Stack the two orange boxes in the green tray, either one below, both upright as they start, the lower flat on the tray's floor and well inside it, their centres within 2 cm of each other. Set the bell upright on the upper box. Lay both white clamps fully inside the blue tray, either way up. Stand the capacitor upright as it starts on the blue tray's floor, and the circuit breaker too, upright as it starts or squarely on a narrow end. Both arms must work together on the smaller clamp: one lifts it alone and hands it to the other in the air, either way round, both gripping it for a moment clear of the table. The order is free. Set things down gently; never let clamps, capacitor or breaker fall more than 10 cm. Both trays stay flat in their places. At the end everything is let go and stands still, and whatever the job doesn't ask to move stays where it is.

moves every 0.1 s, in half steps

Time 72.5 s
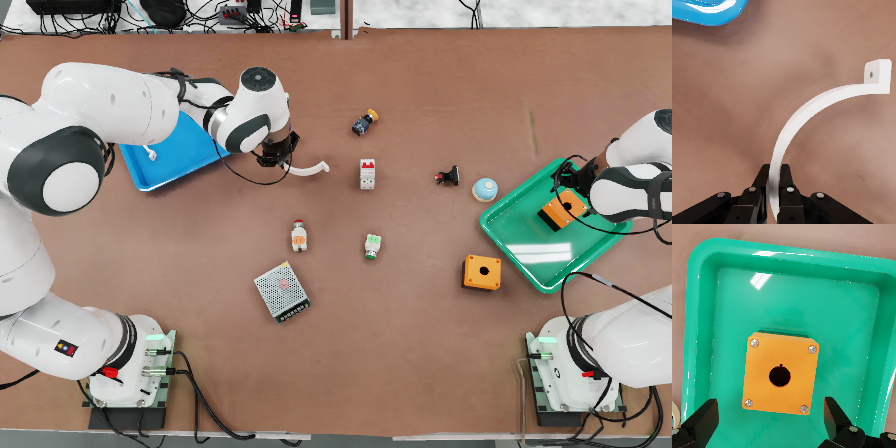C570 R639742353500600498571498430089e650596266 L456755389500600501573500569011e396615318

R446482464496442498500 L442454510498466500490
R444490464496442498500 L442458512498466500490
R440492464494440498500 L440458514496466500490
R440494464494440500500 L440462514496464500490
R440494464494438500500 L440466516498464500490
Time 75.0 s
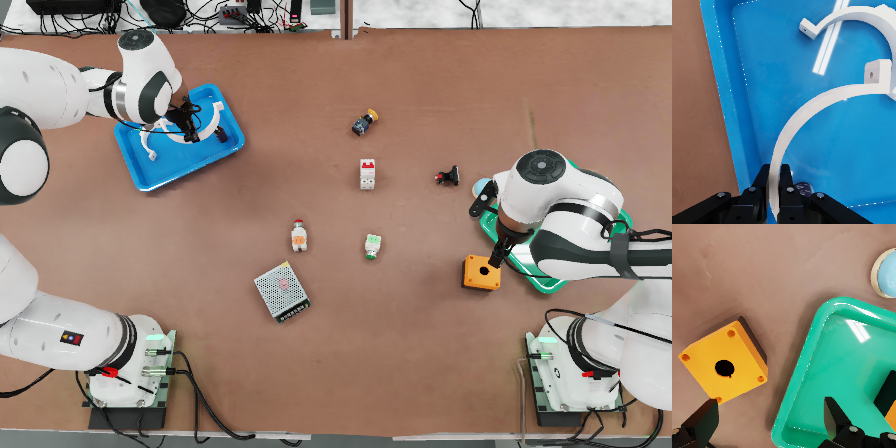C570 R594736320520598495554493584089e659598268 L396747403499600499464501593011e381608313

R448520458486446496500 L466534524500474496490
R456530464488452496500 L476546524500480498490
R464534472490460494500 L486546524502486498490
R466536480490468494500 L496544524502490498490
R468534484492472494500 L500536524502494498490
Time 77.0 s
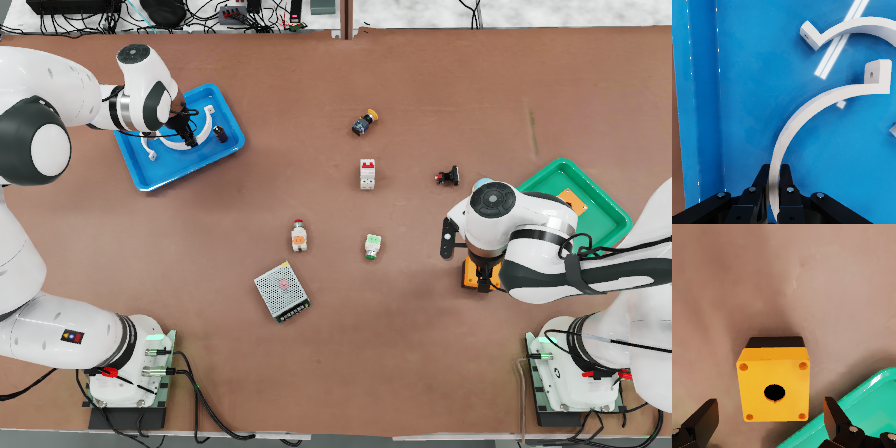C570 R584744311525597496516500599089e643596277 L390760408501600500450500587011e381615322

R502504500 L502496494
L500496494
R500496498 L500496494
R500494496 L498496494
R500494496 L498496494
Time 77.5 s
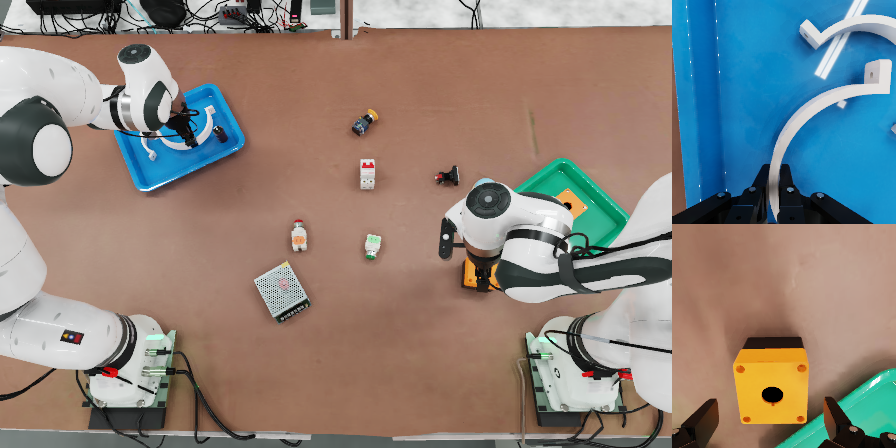C570 R584745311526596496515500599089e641595278 L390760407500600499451501587011e381615322

R500494496 L500496496
R500494496 L500494496
R500494496 L500494496
R500494498 L500494498
R502496496 L500494498
R502496496 L500494498
R504498496 L500496498
R506500496
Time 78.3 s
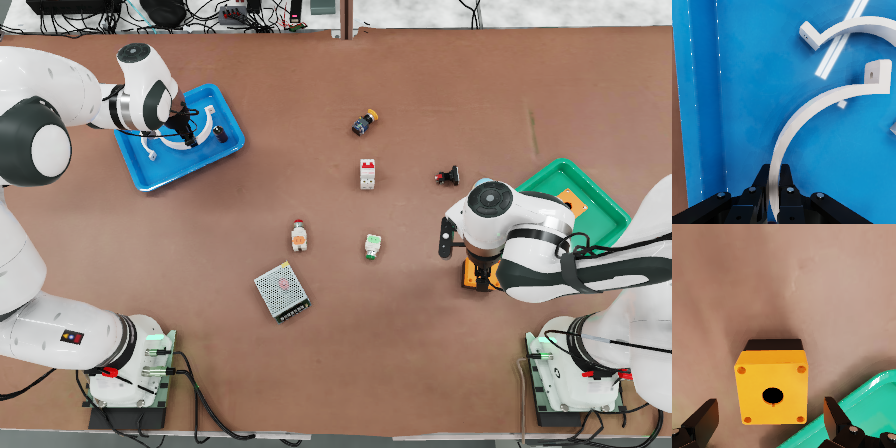C570 R583744311525597496515500599089e642595278 L390759407500600499451501587011e381615322

R506500496
R506500498 L500502496
R504500500 L500502496
L500502496
hold
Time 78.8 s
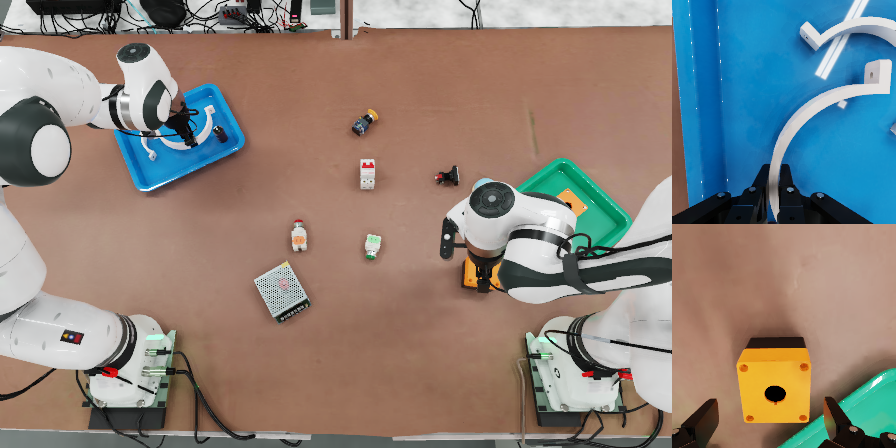C570 R584744311525597496516501599089e643595278 L390759407500600499451501587011e381614322

hold
hold
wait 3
R500522502 L500508502
R500542502 L500516504
R500556502 L500522504
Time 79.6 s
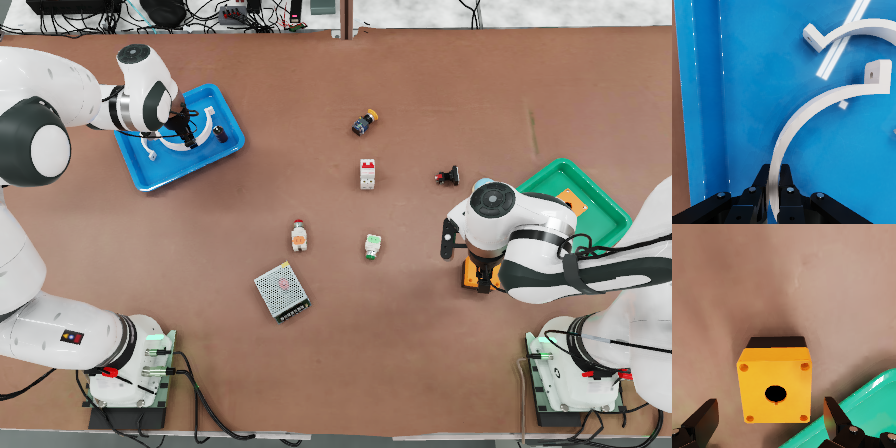C570 R584745310524597495516501599089e642595278 L390760406500600499451501587011e381614321

R500554504 L500522506
R500556504 L500522508
R496554506 L500522510
R494552504 L500522512
R494548504 L500522512
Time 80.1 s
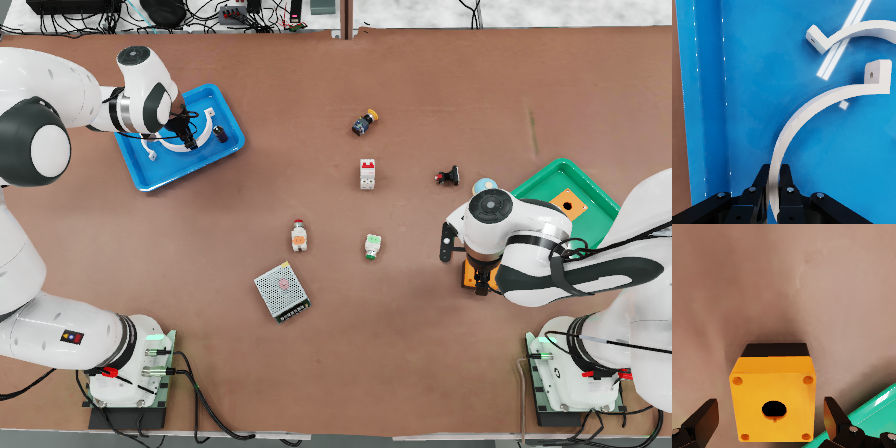C570 R585751310524597495516501599089e635595280 L390760406501600499451501587011e381615322

R496546504 L500522512
R494544504 L500524512
R494542506 L500524512
R494542506 L500522510
R496534506 L502516510
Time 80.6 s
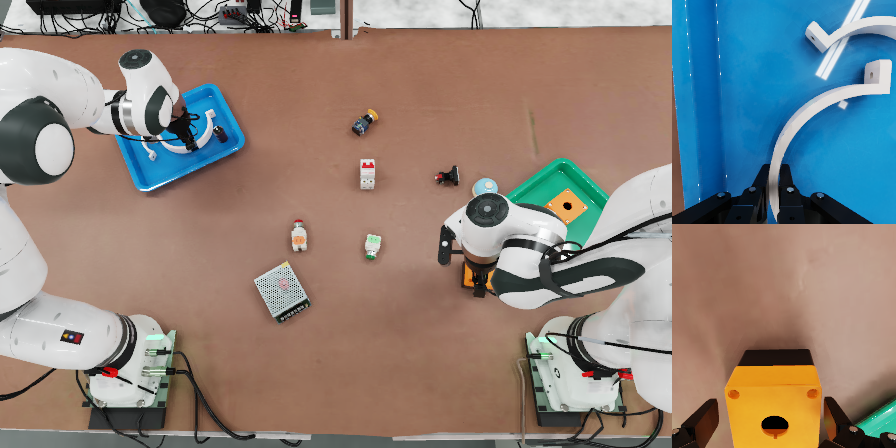C570 R585755310524597495516501599089e629596281 L390763406500600499451501587011e381616323

R496530508 L502508510
R494524508 L502500510
R492520508 L502496508
R492520508 L502498504
R492520508
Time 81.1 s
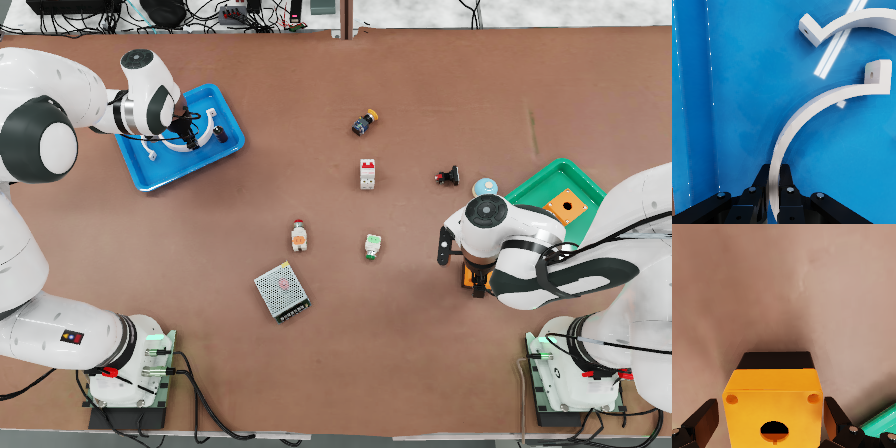C570 R585756310524597495516501599089e627596281 L390764408500600500451500587011e382617324

R496518508
R500516506 L500500496
R504512504 L500500496
R502506502 L500498496
hold
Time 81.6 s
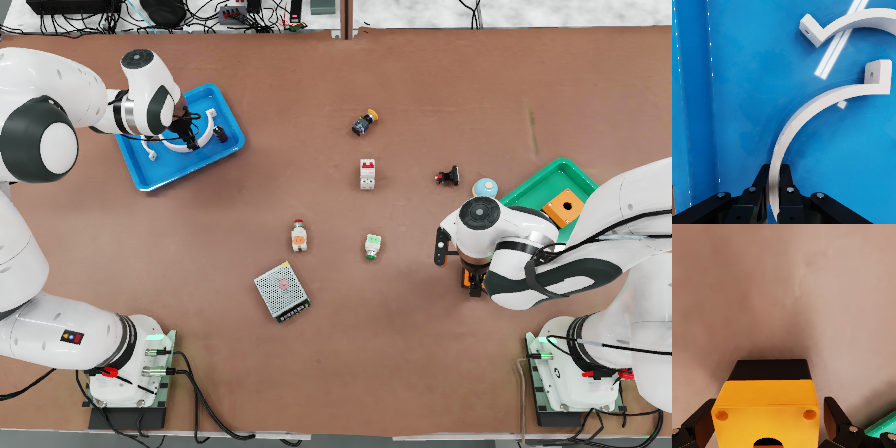C570 R584759311526596496515500599089e621597282 L390764407500600500451501587011e382617324

R500496498
R500496496
R500496496
R500496496
R500496496
R500496496
R500496496
R500496496
R500496496500502502483 L500498498500500500514
R500496496500502502483 L500498498500500500513
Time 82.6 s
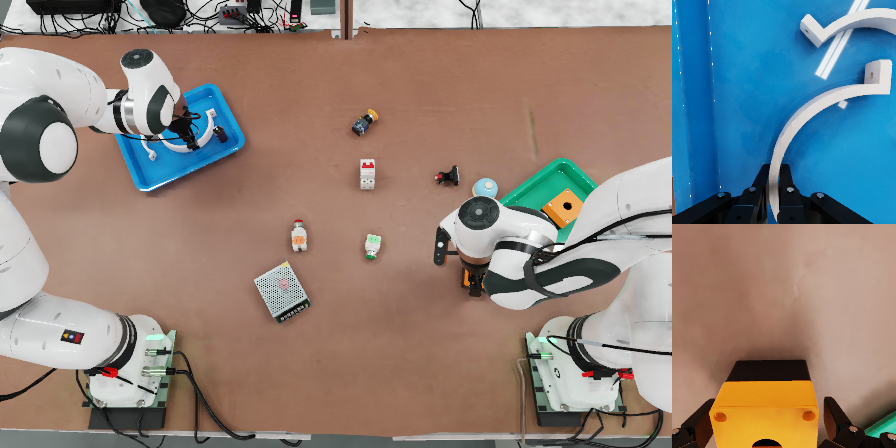C570 R584759311526596496515500599089e621597282 L390764407501600499451501587011e381617324

R500496496500502502484 L500498498500500500513
R502496496
R502498496
R502498498
hold
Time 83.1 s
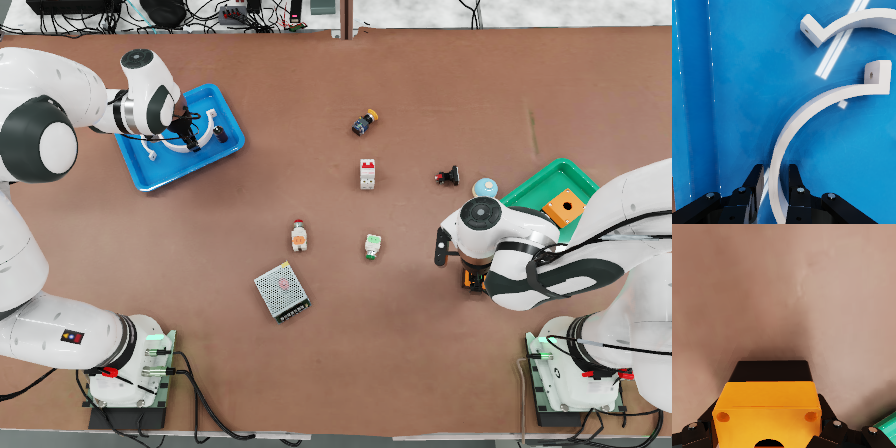C570 R584759311525597496515500599073e622597282 L390764407501600499451501587024e381617324

hold
hold
hold
hold
R500492502500500500460 L500486498
R500484500500500500460 L500472498
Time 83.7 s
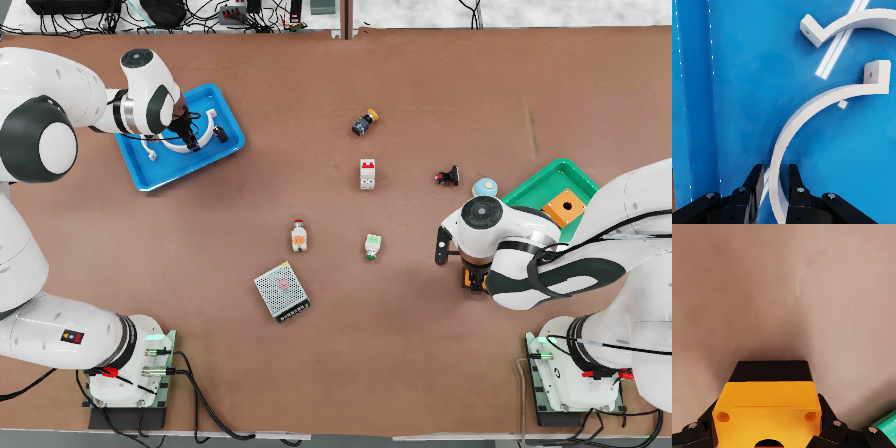C570 R584759311525597496516500599073e624596282 L390763407501600499451501587024e381616323

R502466502500500500460 L504448498500502500500
R508452502 L508426496
R516442508500504498490 L530424492500514502507
R520438516 L550428486500524502507
R528440524502508498490 L570446480500534502516
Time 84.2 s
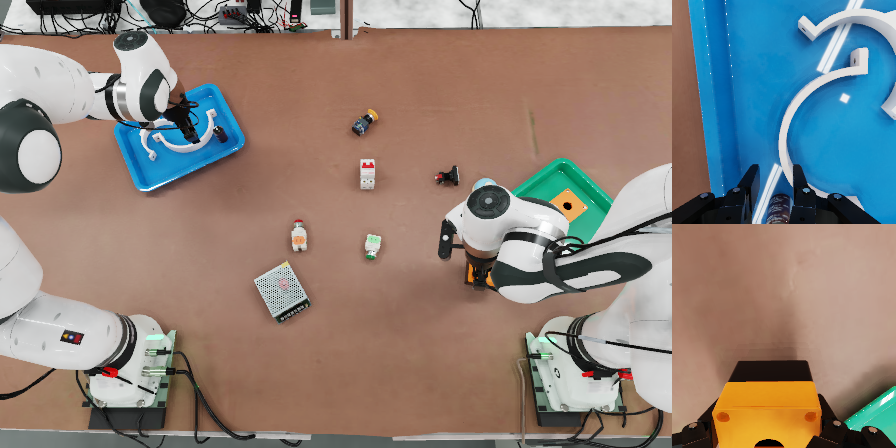C570 R585751312524597494519502598073e634595280 L395751407502600499457502590032e381611317

R534446528502510498490 L578462476502540504509
R542454532504512498490 L580478476502544506517
R546460534504512496490 L578486476502544506508
R548466536504512496490 L578492476502546506516
R550470538502514496490 L578494478502546506508
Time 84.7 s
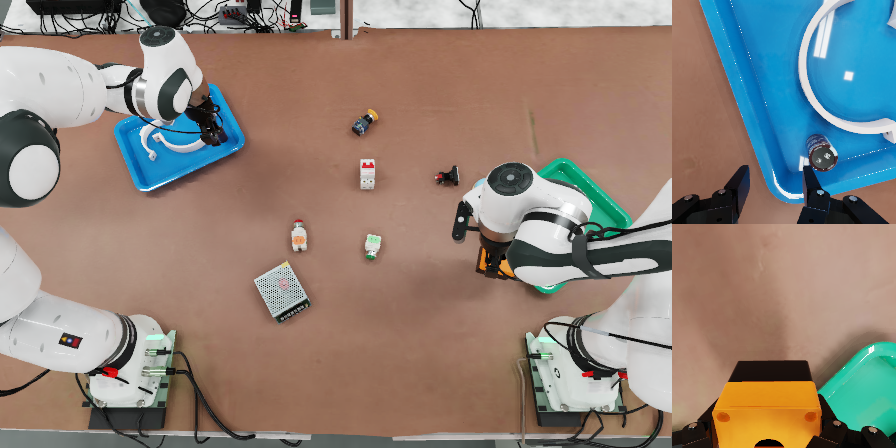C570 R591744317523597491528502596073e646596277 L413746403503600498483502599053e384609314

R550472542502514496490 L578494482502546506511
R552474542504514496490 L578492484502546506500
R552474544504514496490 L580492488504546506500
R552474546504514494490 L582492492504546506500
R552474546502514494490 L582494492504546506500
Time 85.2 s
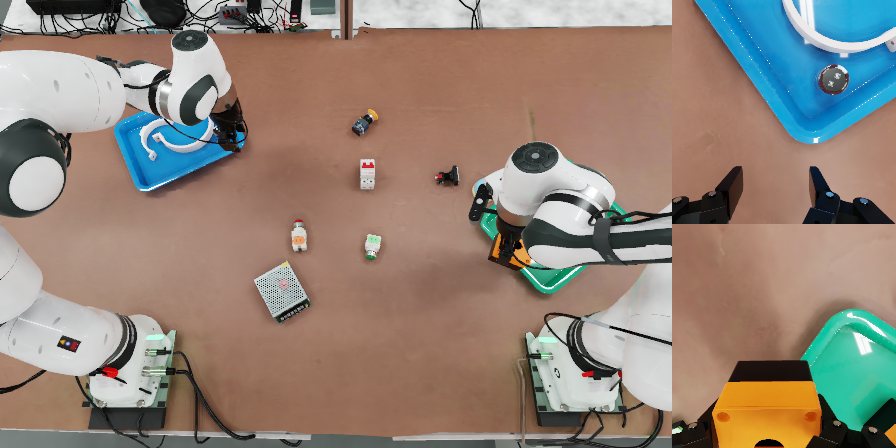C570 R599741323521597488539503592073e653597273 L430743399503600498512502599059e388609312

R552472550502514494490 L584494494504546506500
R552472552502514494490 L584498496502546506500
R554470552502512494490 L586502498502544506500
R556470552502512494490 L588506500502544506500
R556470550502510494490 L590510502504546506500
